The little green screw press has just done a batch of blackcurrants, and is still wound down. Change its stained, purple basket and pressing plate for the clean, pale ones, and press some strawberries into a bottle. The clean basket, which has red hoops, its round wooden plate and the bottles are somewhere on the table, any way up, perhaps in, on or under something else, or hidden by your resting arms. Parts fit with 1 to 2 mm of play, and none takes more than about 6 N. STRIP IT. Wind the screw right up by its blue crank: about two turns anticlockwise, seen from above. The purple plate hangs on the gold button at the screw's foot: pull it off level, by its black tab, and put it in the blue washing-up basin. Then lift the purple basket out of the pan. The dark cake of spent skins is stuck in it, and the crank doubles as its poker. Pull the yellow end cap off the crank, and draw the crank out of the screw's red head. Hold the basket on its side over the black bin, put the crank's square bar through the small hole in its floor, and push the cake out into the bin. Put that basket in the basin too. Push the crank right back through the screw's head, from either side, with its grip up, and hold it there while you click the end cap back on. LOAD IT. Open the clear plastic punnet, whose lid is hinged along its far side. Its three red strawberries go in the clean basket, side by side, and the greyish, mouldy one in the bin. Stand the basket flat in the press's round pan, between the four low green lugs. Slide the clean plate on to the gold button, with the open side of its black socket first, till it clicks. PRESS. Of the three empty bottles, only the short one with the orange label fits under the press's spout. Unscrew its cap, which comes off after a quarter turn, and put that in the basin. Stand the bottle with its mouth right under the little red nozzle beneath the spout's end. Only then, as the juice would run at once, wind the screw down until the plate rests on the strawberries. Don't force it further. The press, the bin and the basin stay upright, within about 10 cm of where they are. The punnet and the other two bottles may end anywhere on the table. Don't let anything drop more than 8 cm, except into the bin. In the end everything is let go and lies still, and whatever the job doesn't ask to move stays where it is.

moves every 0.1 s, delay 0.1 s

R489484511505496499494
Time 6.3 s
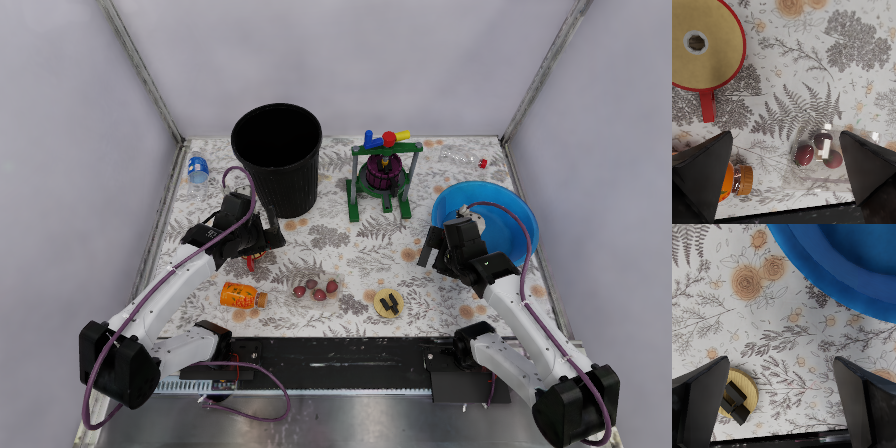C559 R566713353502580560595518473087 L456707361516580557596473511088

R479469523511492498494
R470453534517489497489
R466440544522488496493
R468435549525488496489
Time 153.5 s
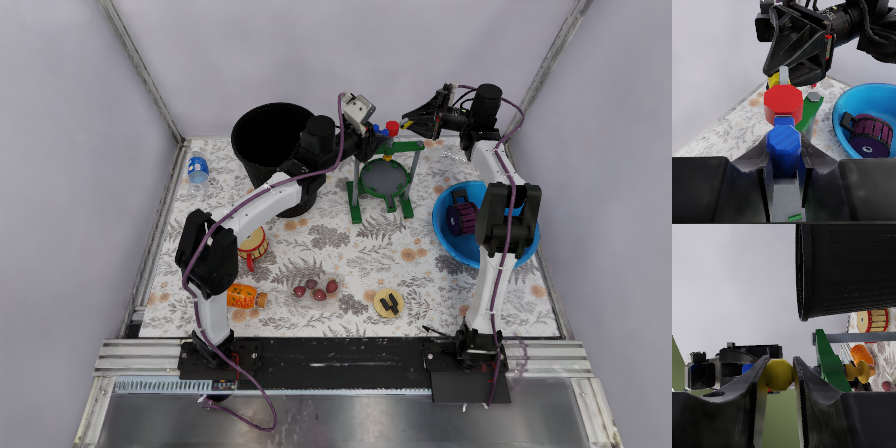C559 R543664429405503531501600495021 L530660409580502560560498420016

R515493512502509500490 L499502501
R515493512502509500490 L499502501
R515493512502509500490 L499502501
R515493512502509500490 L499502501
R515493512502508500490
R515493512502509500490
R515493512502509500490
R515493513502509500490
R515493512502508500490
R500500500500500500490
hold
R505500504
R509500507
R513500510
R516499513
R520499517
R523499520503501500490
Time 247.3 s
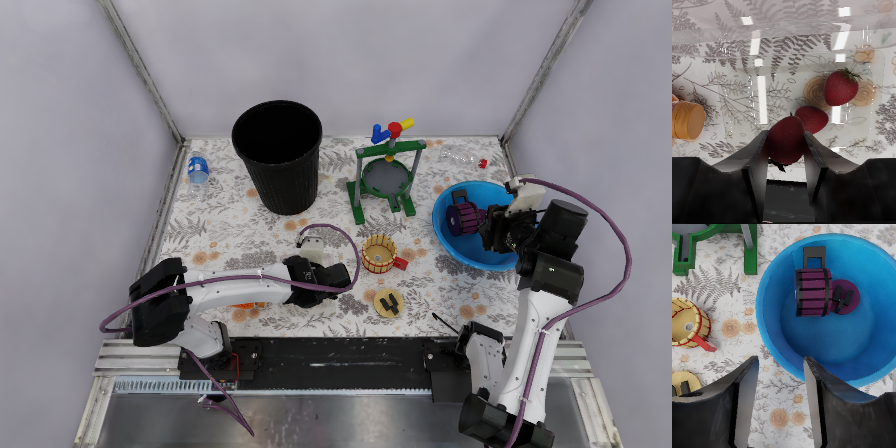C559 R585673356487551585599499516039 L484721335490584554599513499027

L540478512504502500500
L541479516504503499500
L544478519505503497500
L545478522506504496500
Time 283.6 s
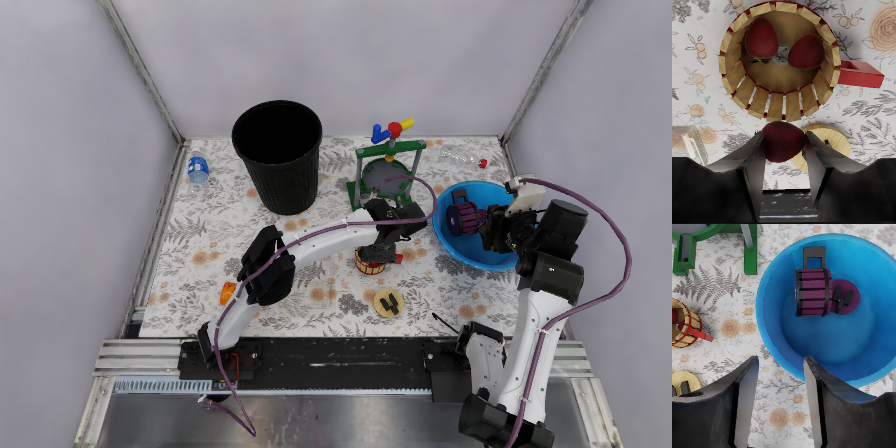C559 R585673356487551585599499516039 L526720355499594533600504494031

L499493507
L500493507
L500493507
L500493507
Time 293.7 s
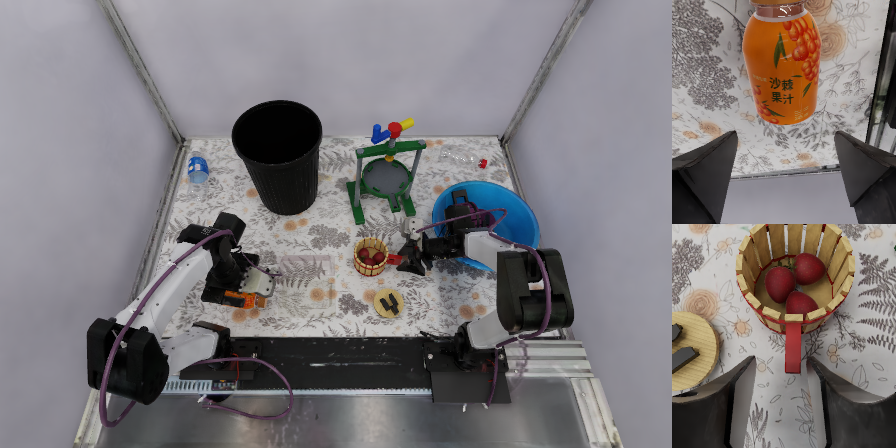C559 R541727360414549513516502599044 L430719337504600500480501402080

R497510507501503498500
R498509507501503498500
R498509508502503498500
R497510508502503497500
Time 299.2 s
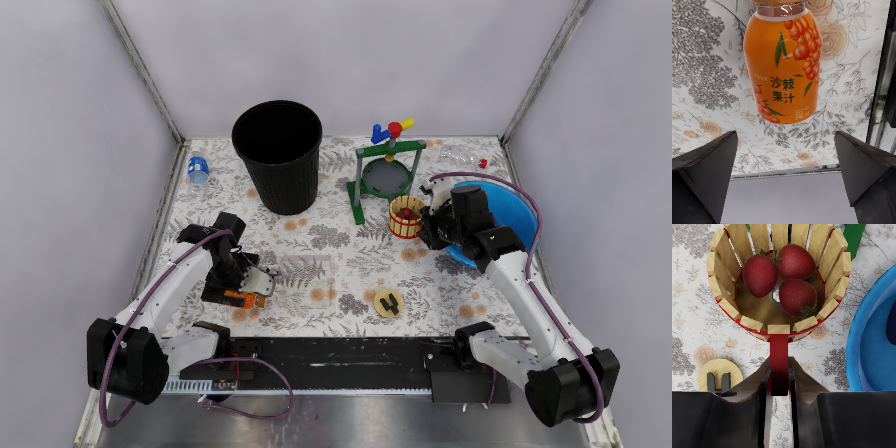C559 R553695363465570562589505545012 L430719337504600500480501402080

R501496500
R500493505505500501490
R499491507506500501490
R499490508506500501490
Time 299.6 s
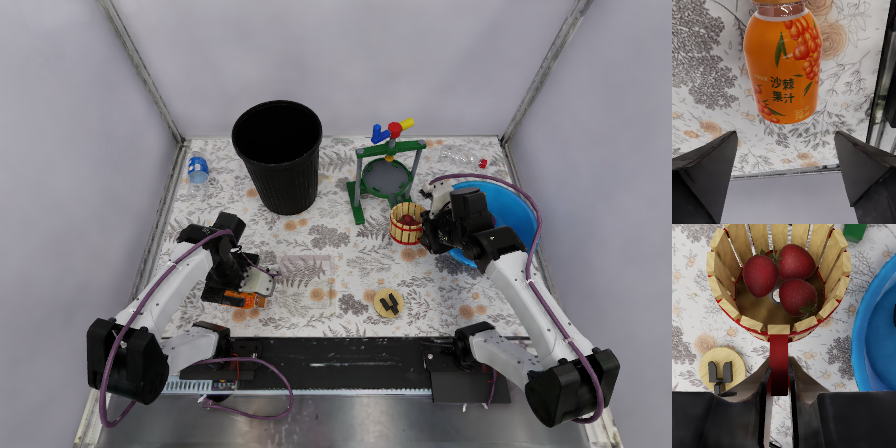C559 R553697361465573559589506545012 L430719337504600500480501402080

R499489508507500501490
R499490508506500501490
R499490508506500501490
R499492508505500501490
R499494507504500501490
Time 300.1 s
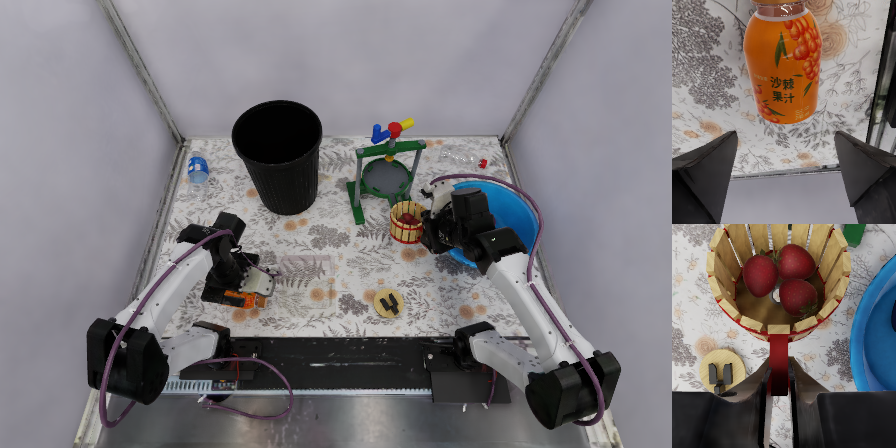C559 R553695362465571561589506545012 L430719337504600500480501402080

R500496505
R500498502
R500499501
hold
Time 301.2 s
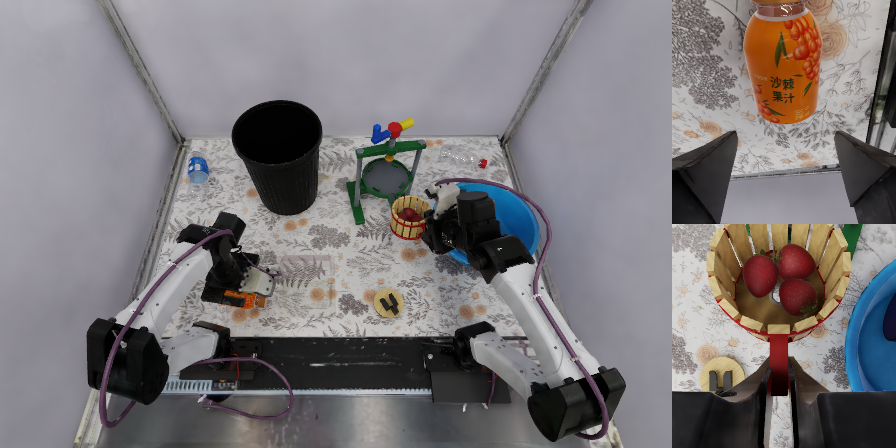C559 R554690360463563569589503545012 L430719337504600500480501402080

R505491494506501499490
R503489500505501499490
R503487503506501499490
R502490503504501499490
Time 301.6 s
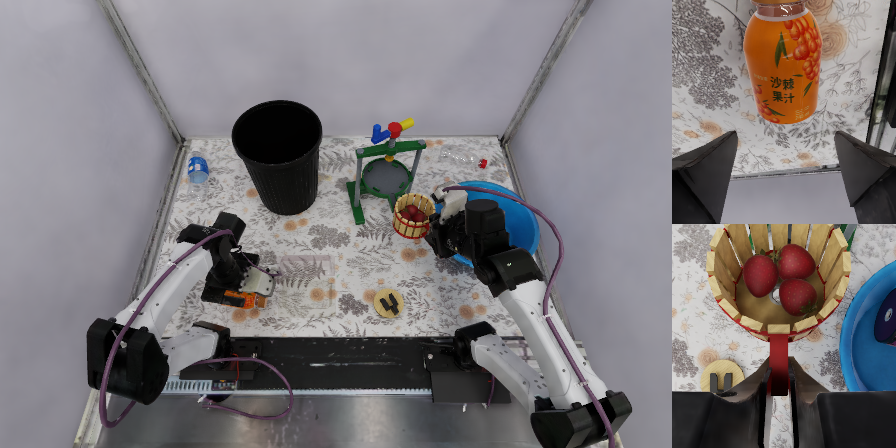C559 R554687358463558573589501545012 L430719337504600500480501402080

R502491504504501499490
R501492504503501499490
R501492504503501499490
R501493504503501499490
R501492504503501499490
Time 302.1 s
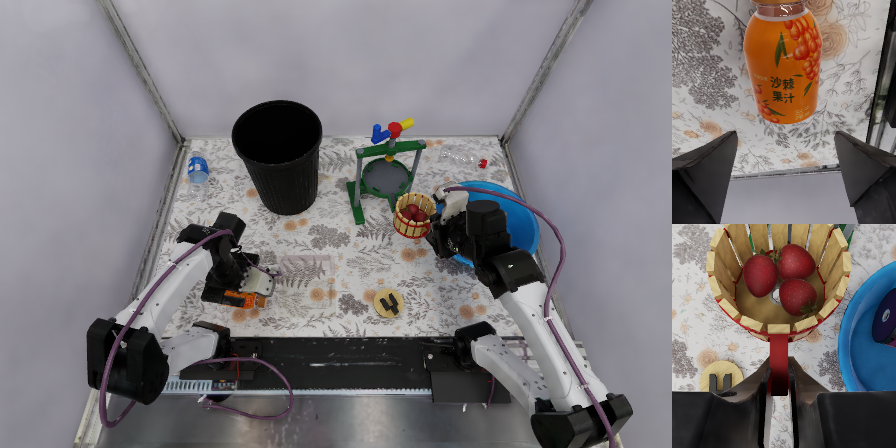C559 R555686358463557573589501545012 L430719337504600500480501402080

R501492504503501499490
R501493504
R500494503
R500496502
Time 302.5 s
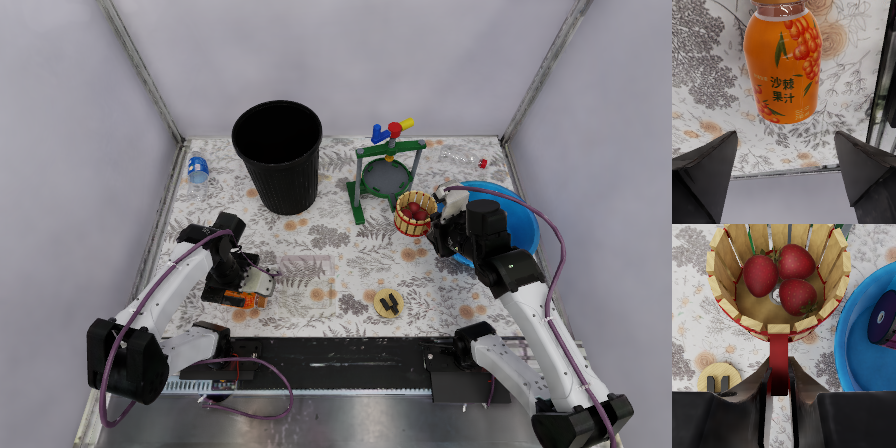C559 R555685359464556575590499544012 L430719337504600500480501402080

hold
hold
hold
hold
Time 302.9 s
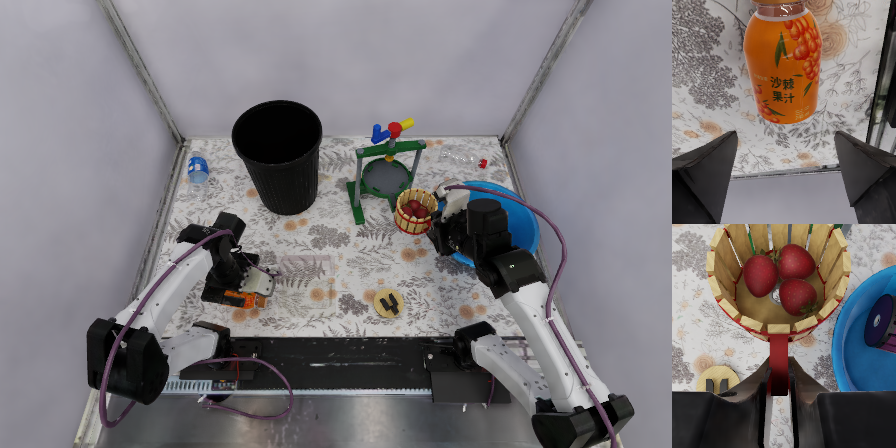C559 R555684359464556575590498544012 L430719337504600500480501402080

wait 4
R497502508
R495503517
R492503525
R491502530
R491500530
R491497530503500502490
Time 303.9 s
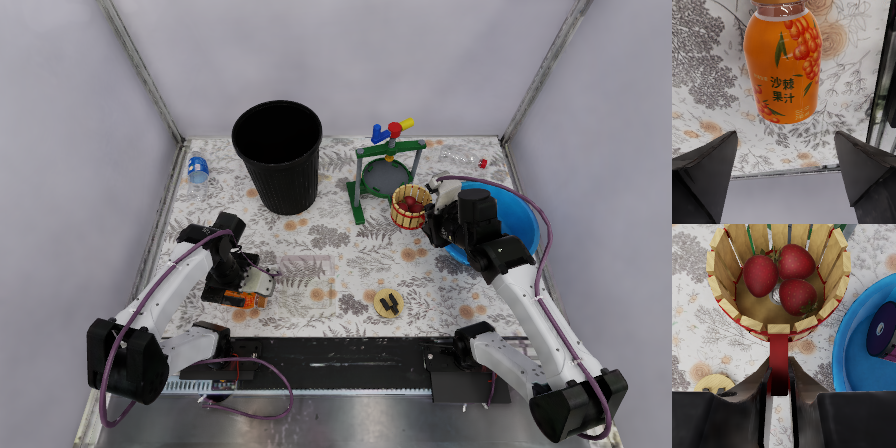C559 R553688367465559573590499544012 L430719337504600500480501402080

R492495529504500502490
R492498528504500502490
R494499519503500502490
R495502515503500502490
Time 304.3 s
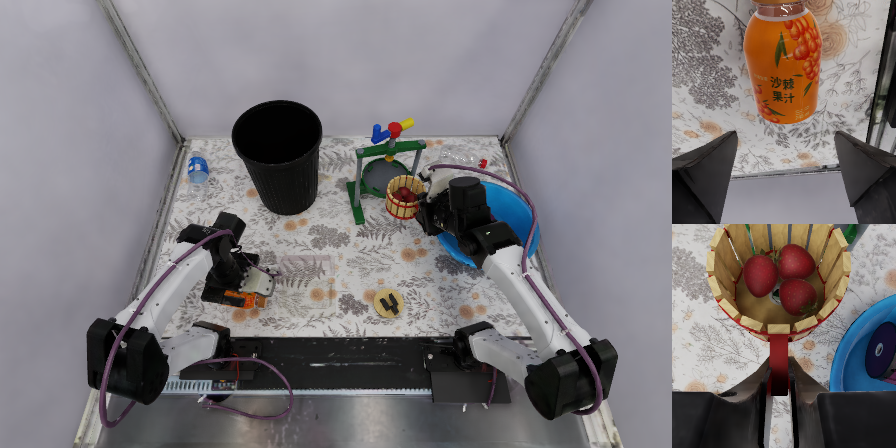C559 R550689375465558573590499544012 L430719337504600500480501402080

R496503512503500501490
R497505512
R498507508
R499509506
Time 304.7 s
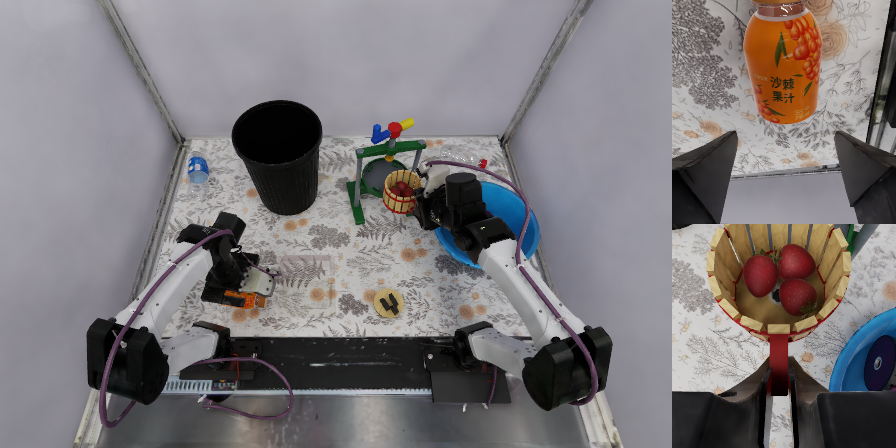C559 R549689378464556575590499544012 L430719337504600500480501402080

R498510504
R498512505
R498515505
R499516504
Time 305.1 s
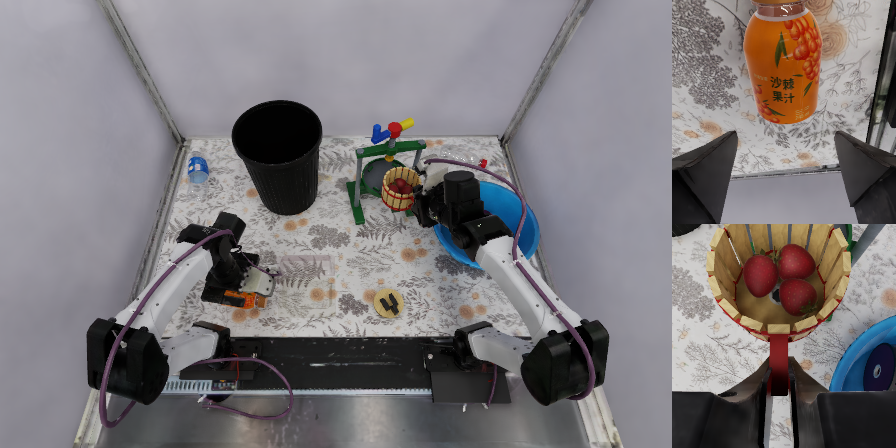C559 R548689380464555576590498544012 L430719337504600500480501402080

R500515502
R501514499
R502513497
R502513496
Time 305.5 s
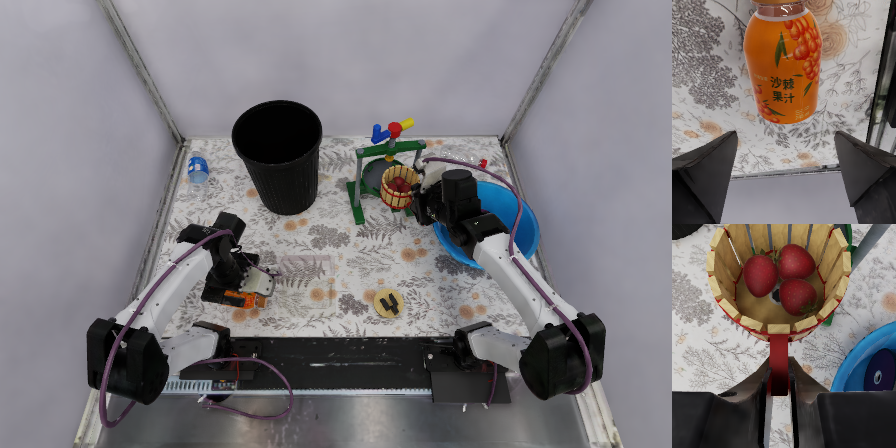C559 R548690382464554576590498544012 L430719337504600500480501402080

R502513496
R501512496
R501511496
R500506497
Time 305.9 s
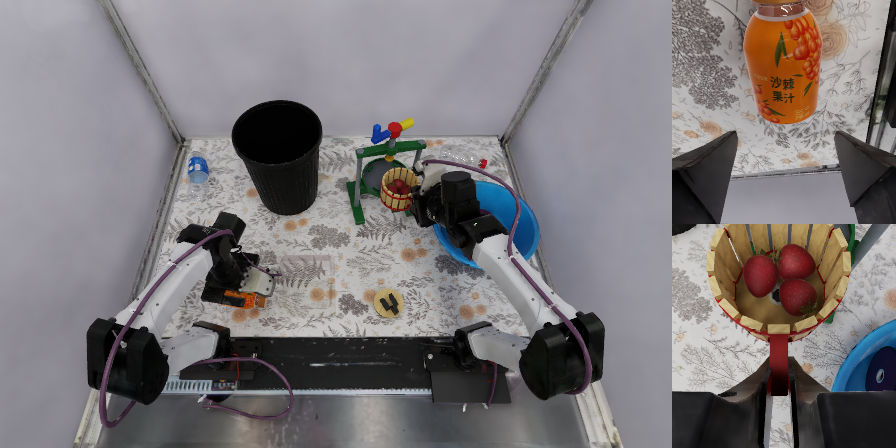C559 R548693381464556575590499544012 L430719337504600500480501402080

R500502499
hold
hold
hold
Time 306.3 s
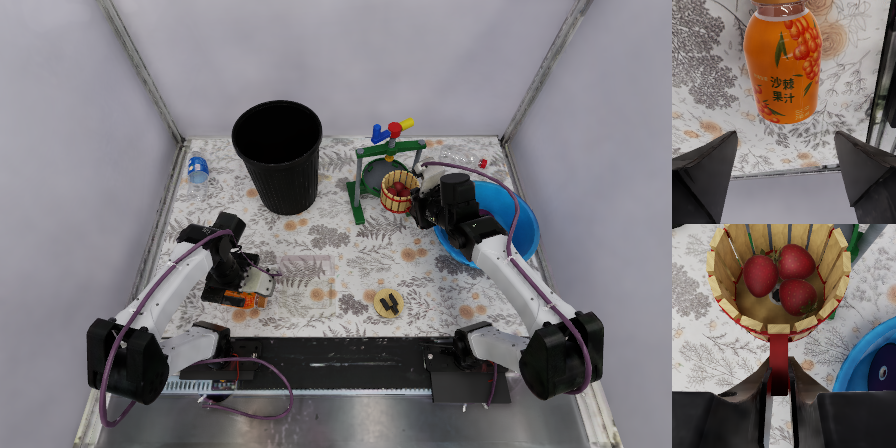C559 R548694381464556575590499544012 L430719337504600500480501402080

R498499507498500500490
R496500513496500500490
R495500519495500499490
R494496522495500499490
R495497520495500499490
R495497517496500500490
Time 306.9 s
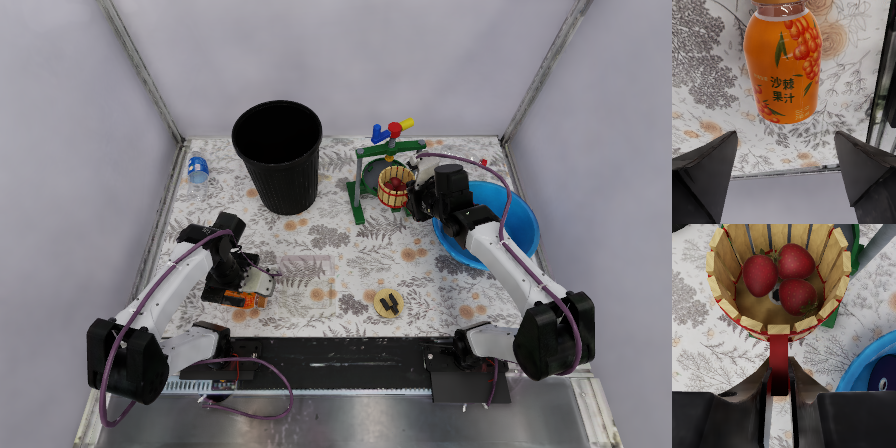C559 R546694388465559573590499544012 L430719337504600500480501402080

R496498516496500500490
R496498515497500500490
R496498516497500500490
R496498517497500500490
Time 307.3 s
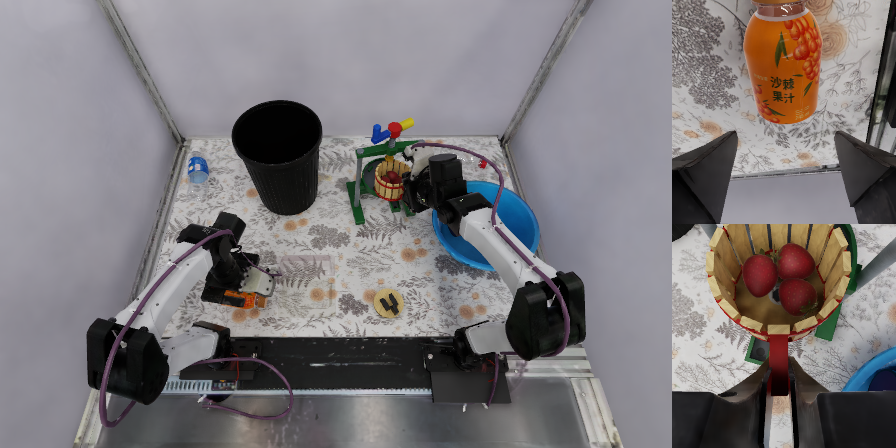C559 R545694393465560572590500544012 L430719337504600500480501402080

R496499516
R497499516500500500490
R499499510
R499499509501500501490
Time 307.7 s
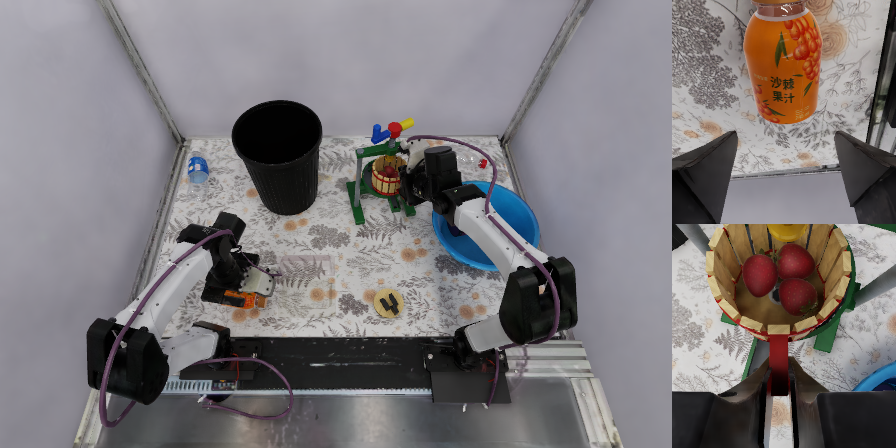C559 R543695397465560572590500544012 L430719337504600500480501402080

R499499510502501501490
R499500511503501501490
R498500512503501501490
R498500512504500501490
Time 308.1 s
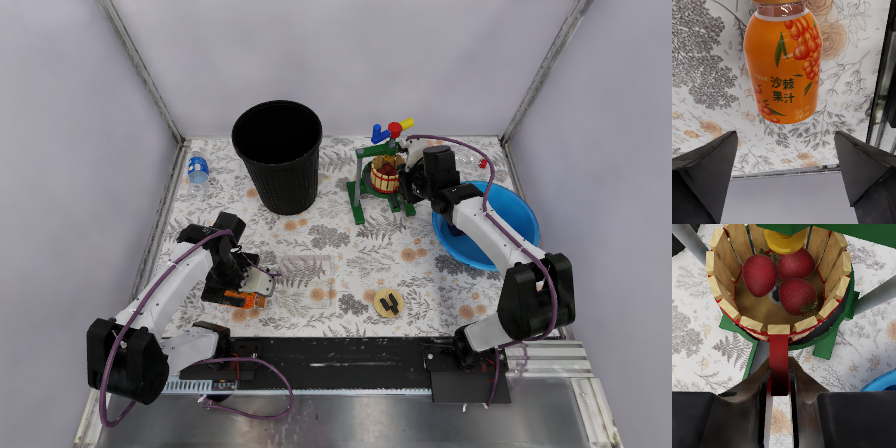C559 R543695399464558573590500544012 L430719337504600500480501402080

R498501512504500502490
R499501509503500501490
R500502506
R501502504
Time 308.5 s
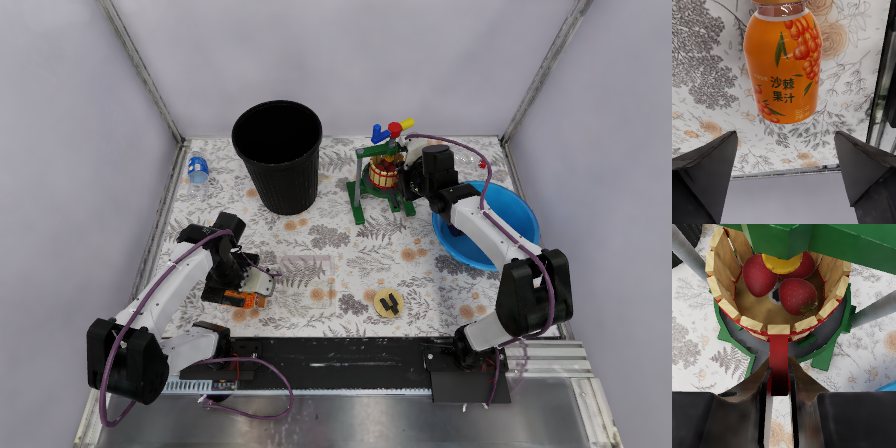C559 R542695402464555575590499544012 L430719337504600500480501402080

R502503502
R502503502
R502504501
R502503501
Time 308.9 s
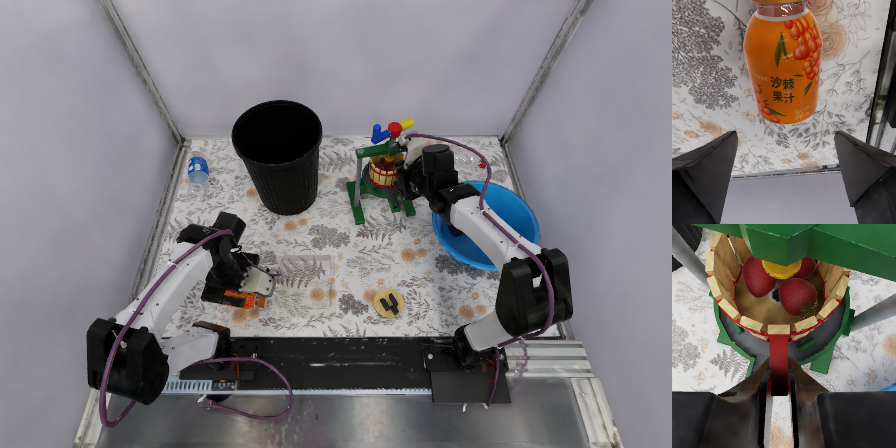C559 R542695402463555575590499544012 L430719337504600500480501402080

R502502501
hold
hold
hold
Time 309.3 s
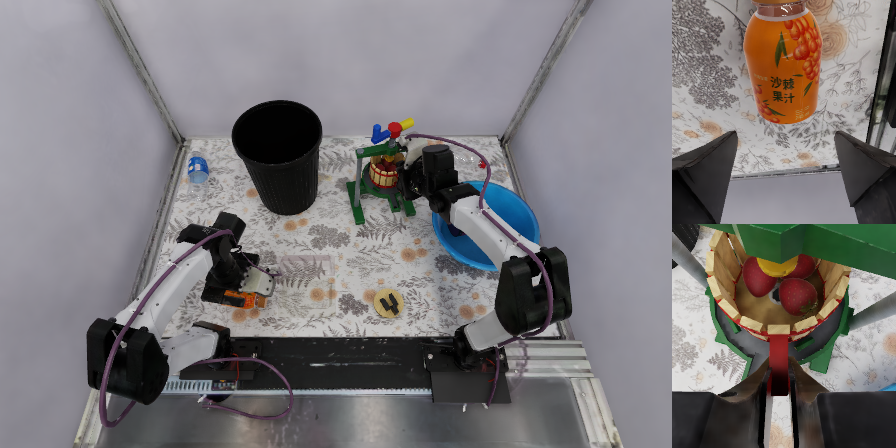C559 R542695403464555575590499544012 L430719337504600500480501402080

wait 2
R499501498500501500490
R499502497499502500490
R499504497
R498505497
R498507498
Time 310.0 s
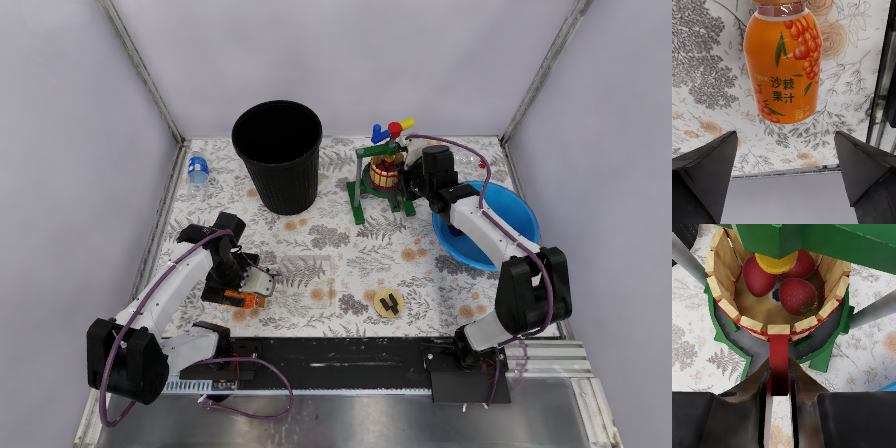C559 R542696402464556575590499544012 L430719337504600500480501402080

R498507499
R499506499
R499505498
R499505498
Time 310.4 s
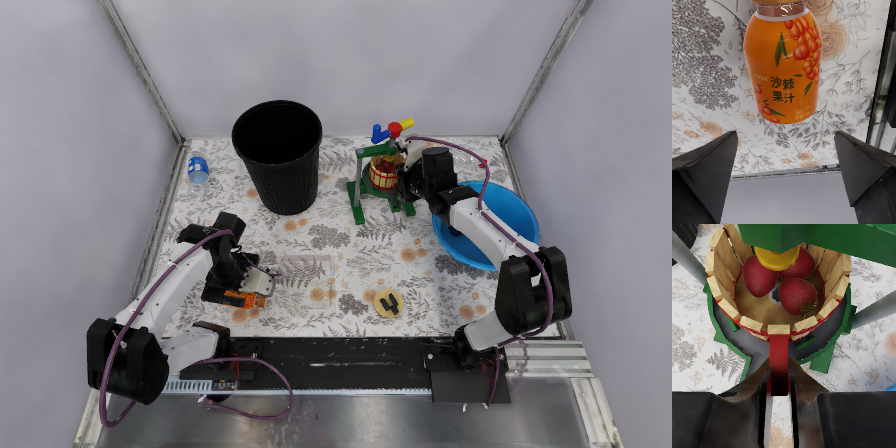C559 R542697402464555575590499544012 L430719337504600500480501402080

R499505498
R499505498
R499505498
R500504499
R501504499
R501504499
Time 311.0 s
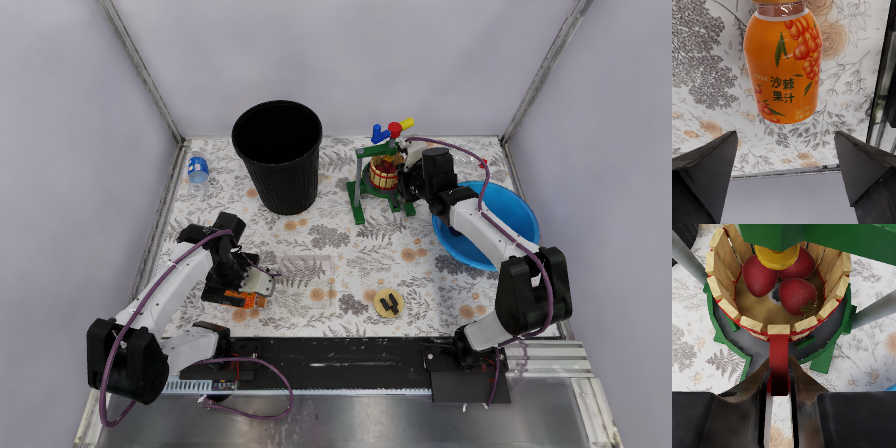C559 R542697402464555575590499544012 L430719337504600500480501402080

R501504499
R501504499
R501504499
R501504499
R501504499
R501504499
R501504498
R500504498
R500505497
R500504496
R500505496
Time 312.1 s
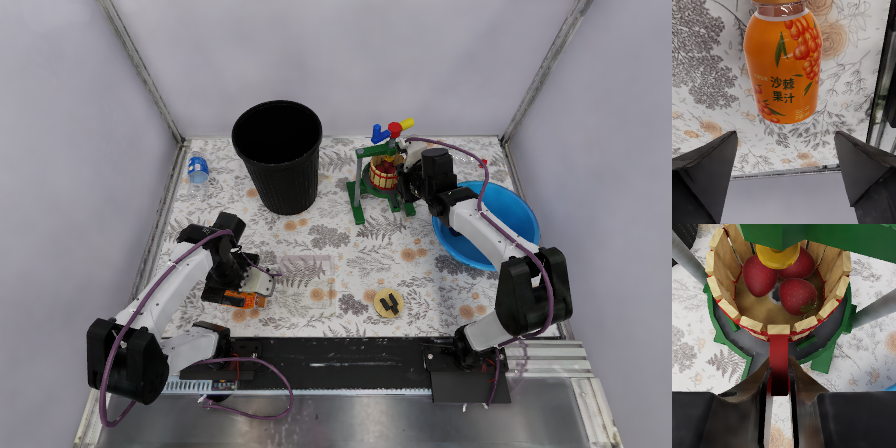C559 R542697402464555576590499543012 L430719337504600500480501402080

R500504496
R500504497
R501504497
R501504497
R501504497
R500504497
R501504497
R500504497
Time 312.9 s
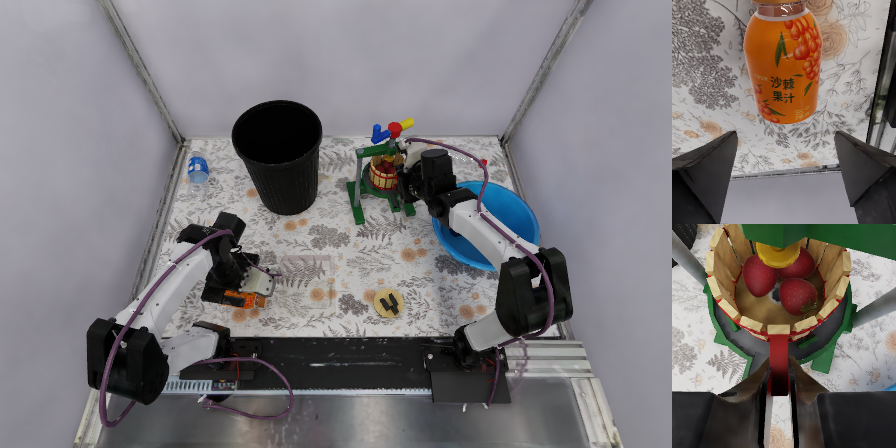C559 R542697402465554576590499543012 L430719337504600500480501402080

R501504497
R501504497
R501504497
R501504497
R501504497498500500523
R501503498499500500523
R501503498499500500521
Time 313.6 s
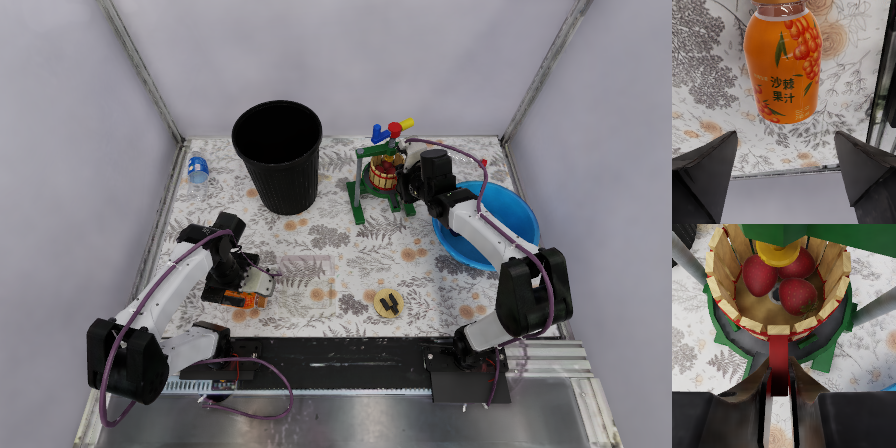C559 R542699401466556576591499542031 L430719337504600500480501402080

R499498500
R498495501
R498495501
R498495501
R498495501
R498496501
R498496501
R499496501
R499496501
R499496501
R499496501
R499496501
R499496501
R499496501
R499496501
R499496501
R499496501
R502492496
R505489490
R509484483
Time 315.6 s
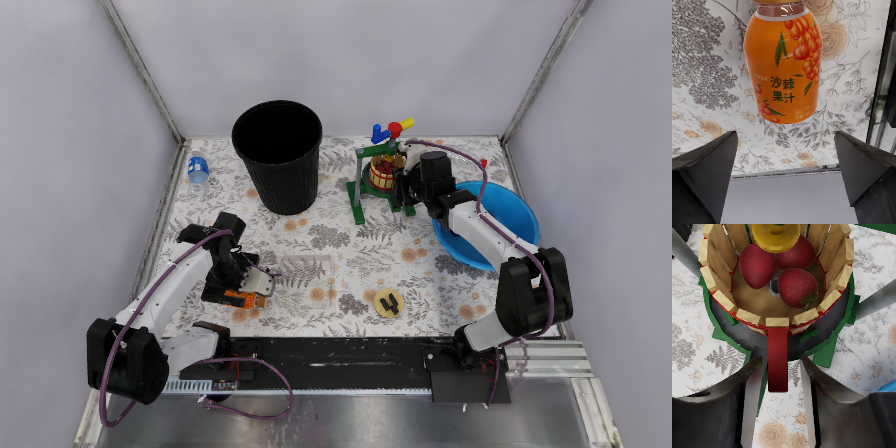C559 R543698401466555576591499542033 L430719337504600500480501402080

R512484476
R517485466497500499500
R521488458495500498500
R519501465493500497500
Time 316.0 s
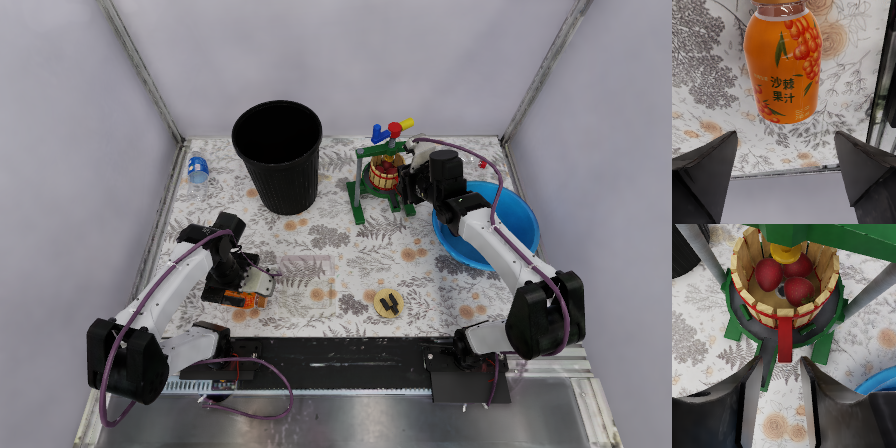C559 R544686394463549579590499543033 L430719337504600500480501402080

R515513476492500497500
R510525488491500496500
R508532493490500495500
R508530495491500496500
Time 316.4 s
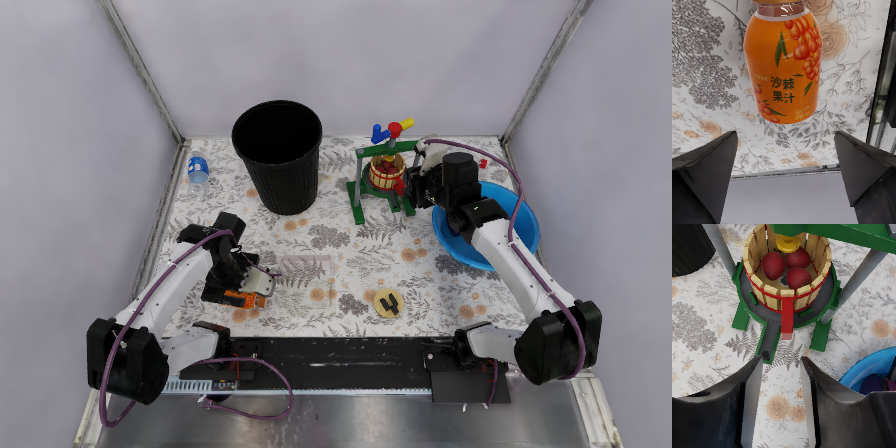C559 R546682389463549579590499543033 L430719337504600500480501402080

R507528496492500496500
R506524497493500496500
R504515498496500497500
R502504499
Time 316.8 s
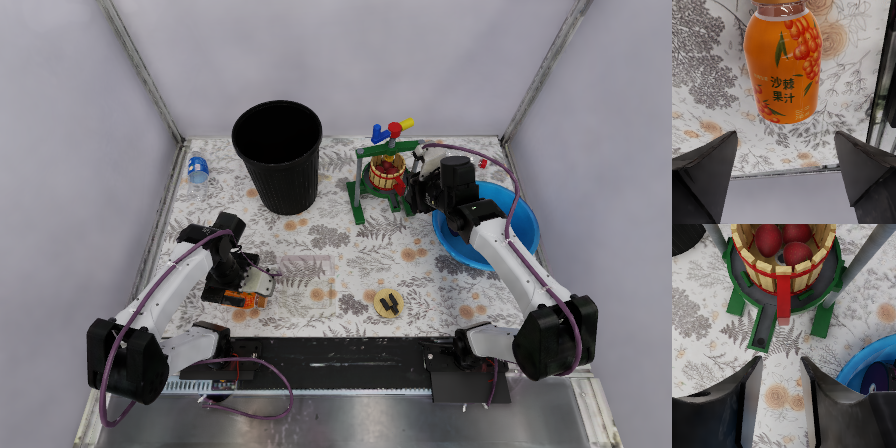C559 R548689388465556575590500543033 L430719337504600500480501402080

hold
R500497501
R500497501
R500497501
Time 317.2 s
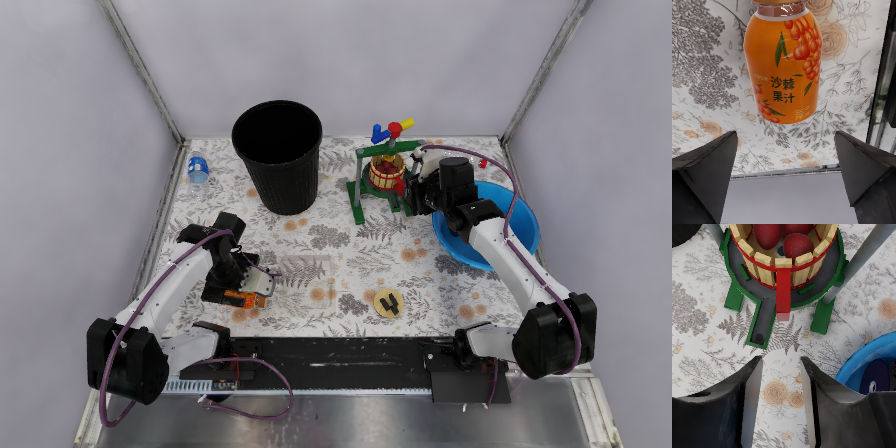C559 R548689388465556575590499543033 L430719337504600500480501402080

R500497501
R500497501
R500497501
R500497501
R500497501
R500497500
R497504487499500499500
R495510473496500498500
R493516463494499497500
R492519457491499496500
R494524456489501496500
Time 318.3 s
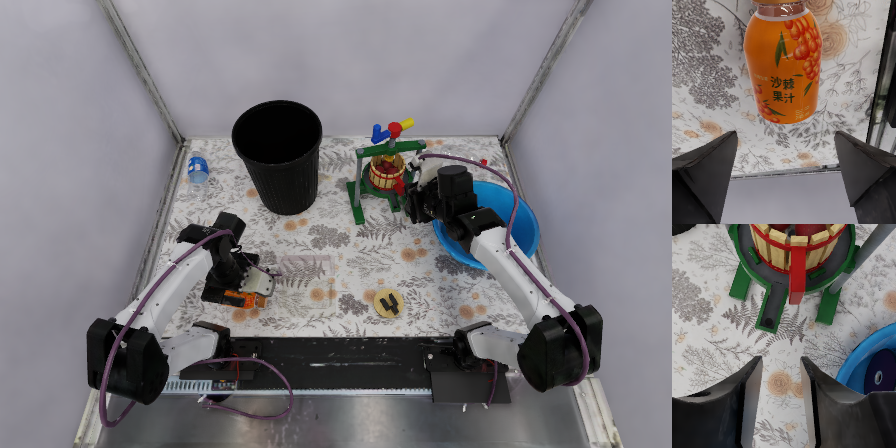C559 R546691380464558573589498545033 L430719337504600500480501402080

R496527457488502495500
R497530455488503495500
R498529454488503495500
R499528455488503495500
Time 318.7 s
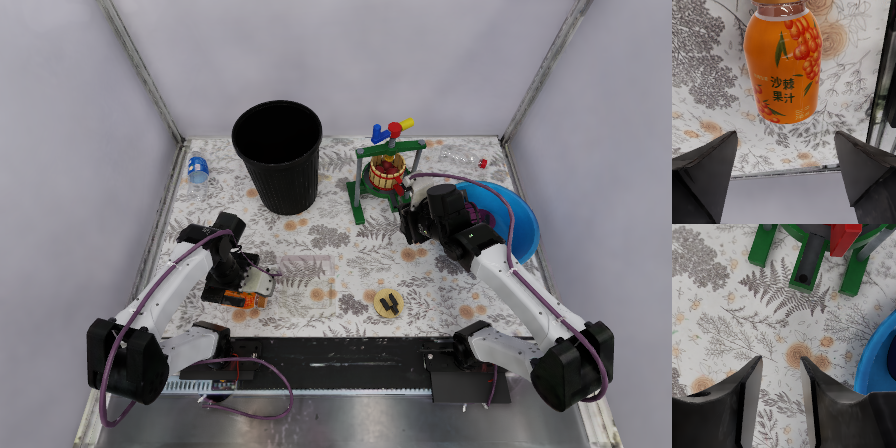C559 R543697367465565568588498548033 L430719337504600500480501402080

R500527455488504494500
R500527455488504494500
R501528456488504493500
R502528455488504493500
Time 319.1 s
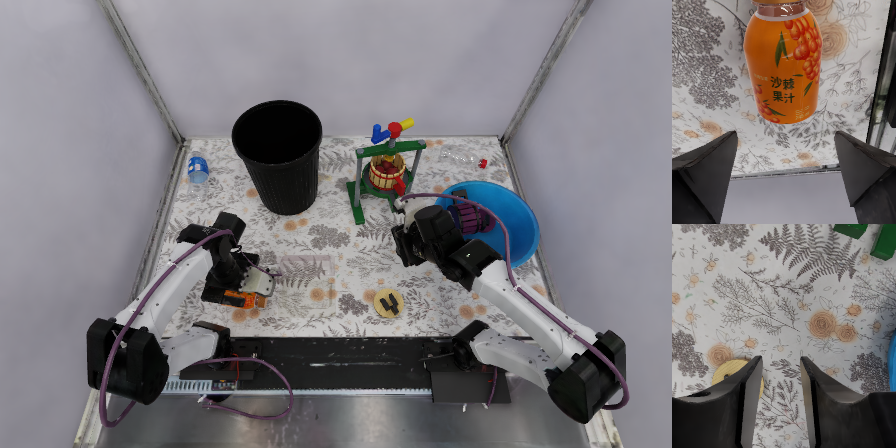C559 R540703354466571561587499550033 L430719337504600500480501402080

R503528456488505493500
R503528457488505493500
R504527458489506492500
R505526461490506492500
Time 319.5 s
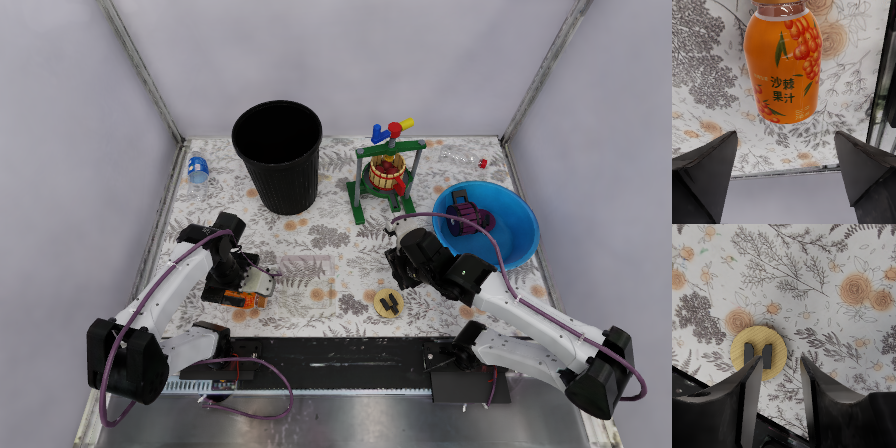C559 R537709342467578554586500552033 L430719337504600500480501402080

R506523466491507493500
R509520472492507493500
R510515482495507494500
R510516488496506494500
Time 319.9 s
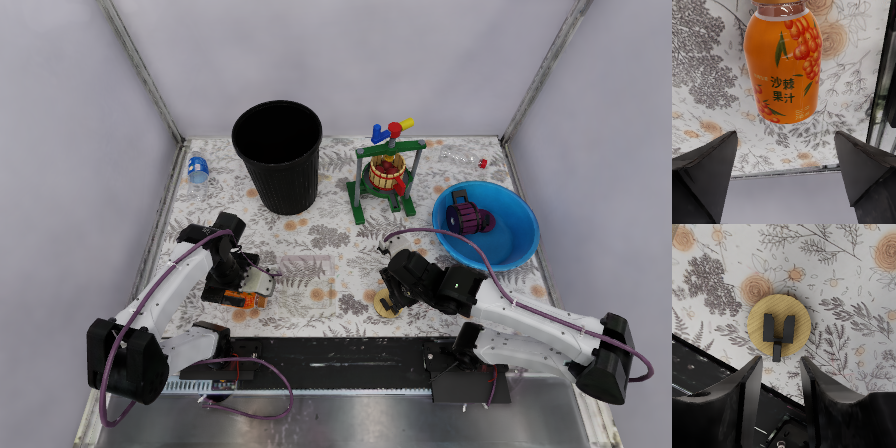C559 R536714332470582548586501551033 L430719337504600500480501402080

R509517492497506495500
R509518493498505495500
R507516494498504495500
R505514496499503496500
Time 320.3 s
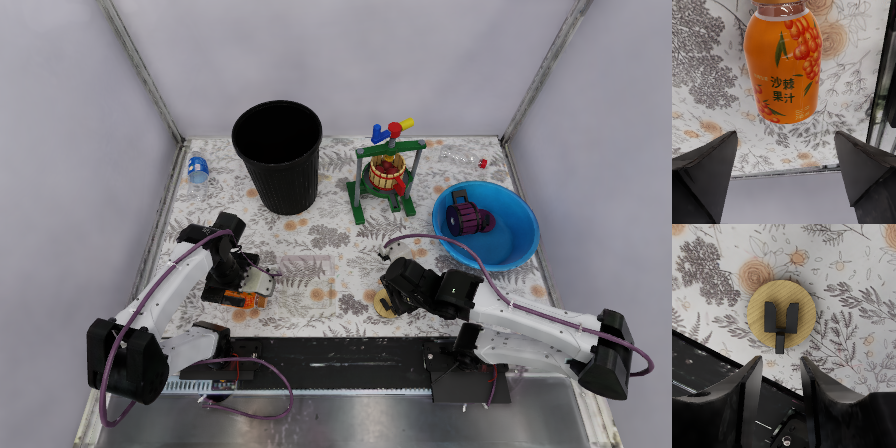C559 R537718330473584547587500550033 L430719337504600500480501402080

R503512497499503496500
R502513498500503497500
R502511498500503497500
R502508500500503497500
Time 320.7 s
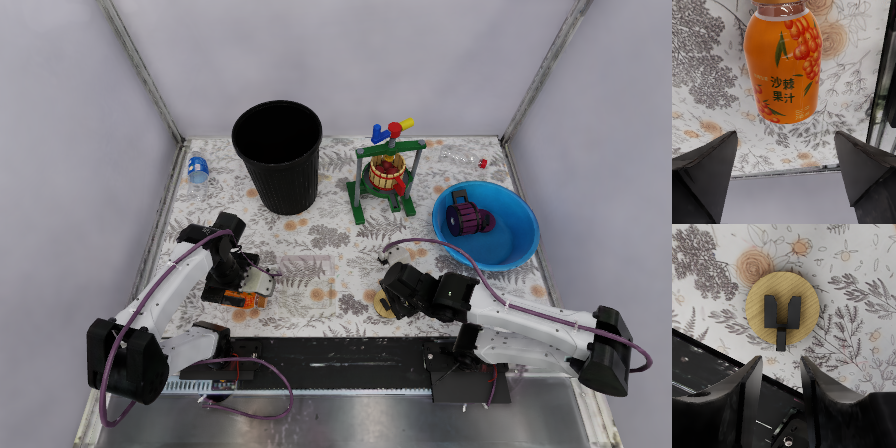C559 R537721328474585546587500549033 L430719337504600500480501402080

R502505501501503497500
R502504502501503498500
R502503501501502498500
R503503502501502498500
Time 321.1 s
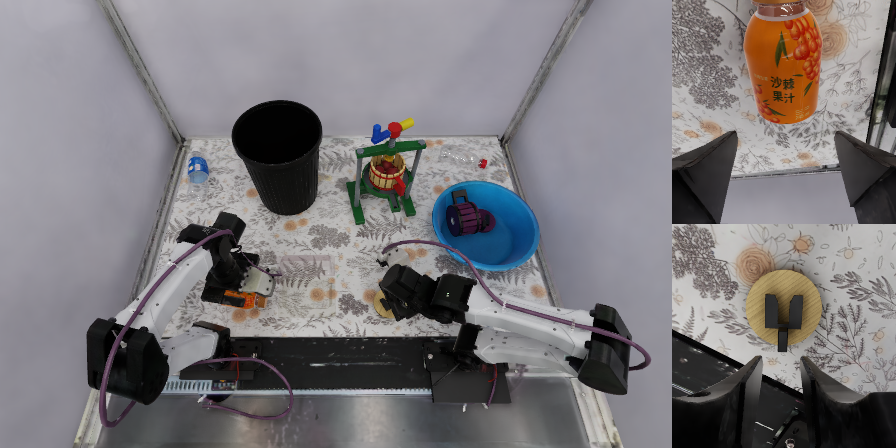C559 R537722328474585546587500549033 L430719337504600500480501402080

R503503501501502497500
R503503500
R502502500
R502501500
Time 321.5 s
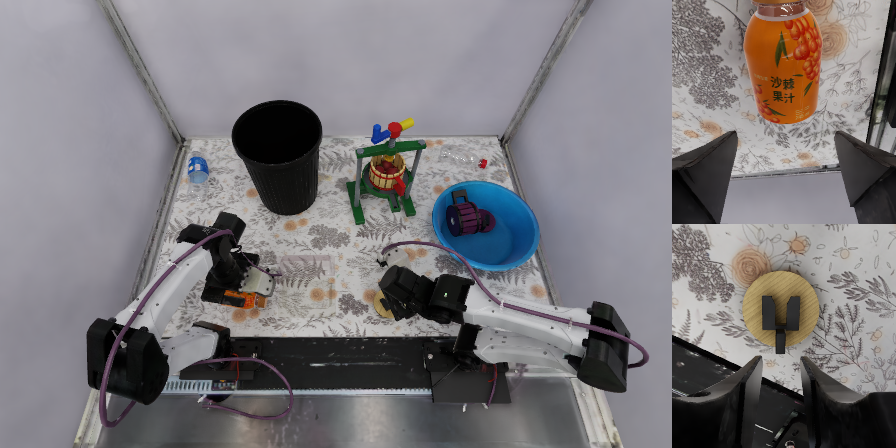C559 R537722329477585547588498548033 L430719337504600500480501402080

R502500500
R502501499
R502501499
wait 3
R499508501
R497514502
R495518503499500500500
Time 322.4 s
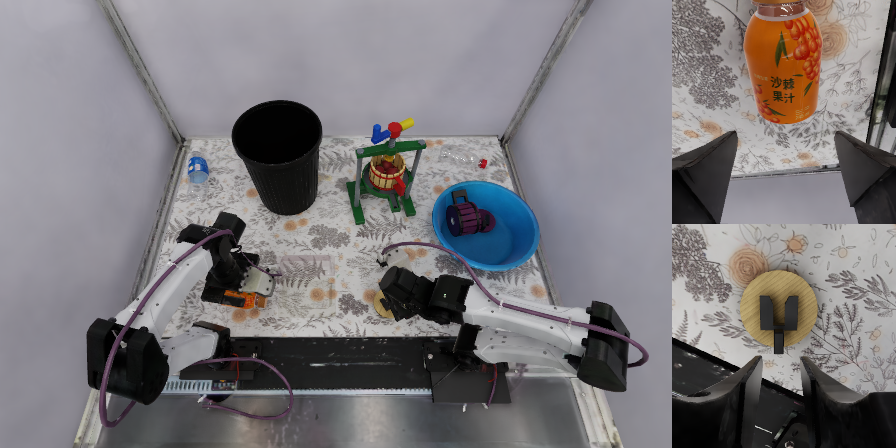C559 R538724328478586547588496547033 L430719337504600500480501402080

R492511504
R490507505501500504500
R489505506501500505500
R491508505501500504500
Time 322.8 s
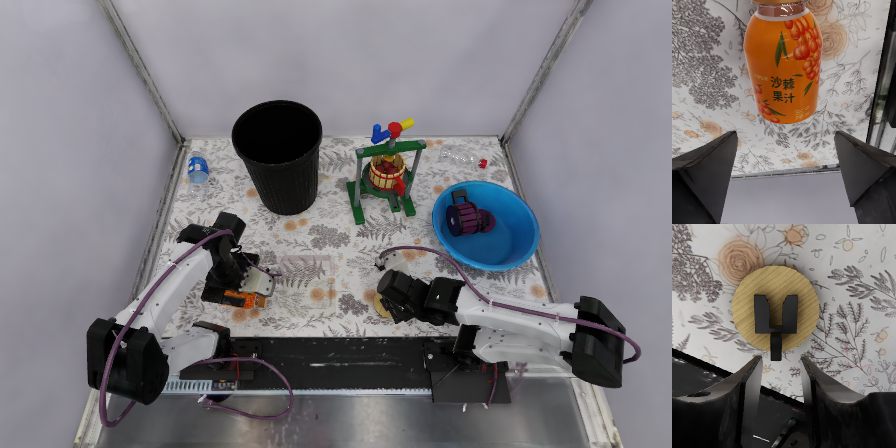C559 R538728329479586546588496547033 L430719337504600500480501402080

R492508505501500503500
R492507504501500503500
R492507505501500503500
R492506504501500503500
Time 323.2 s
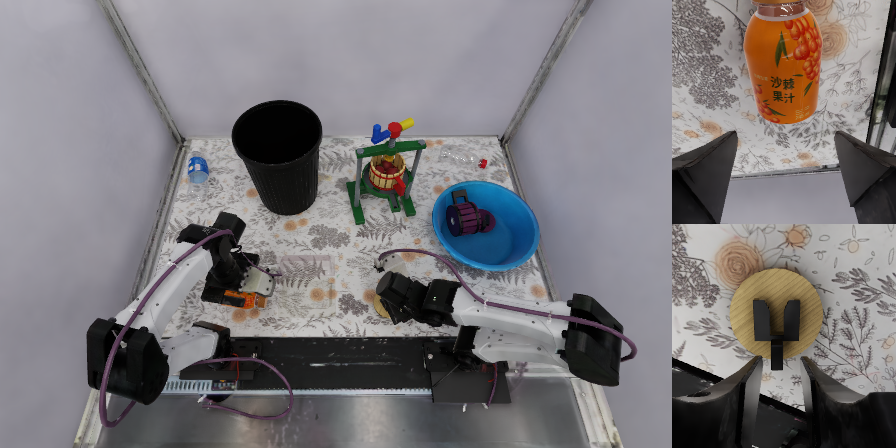C559 R538732329480586546588496547033 L430719337504600500480501402080

R493503504501500503500
R493500504501500504500
R493498504501500504500
R494498503501500503500
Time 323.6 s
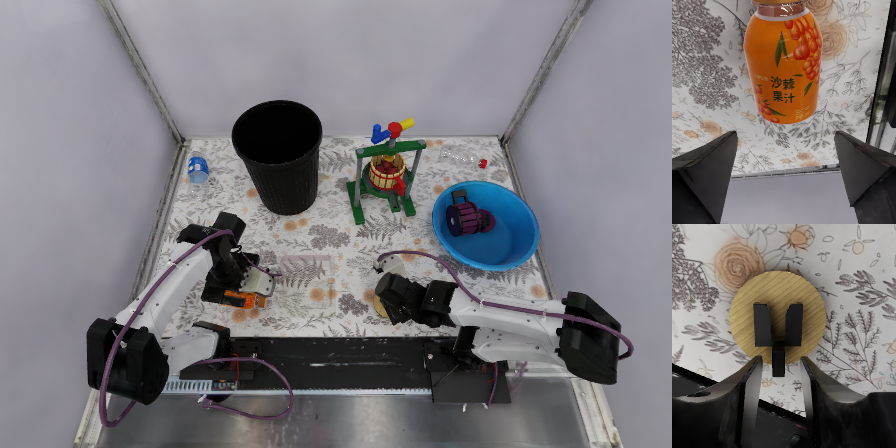C559 R537733329479586546588496547033 L430719337504600500480501402080

R494498503
R495498503
R497498502
R498499501
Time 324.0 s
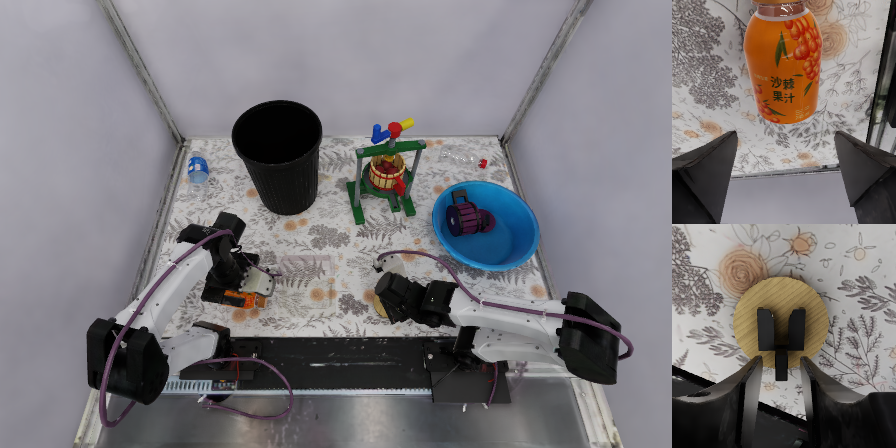C559 R536733330478585547589497546033 L430719337504600500480501402080

hold
R499500499499499500466
R499500499499499500466
R499500499499499500478
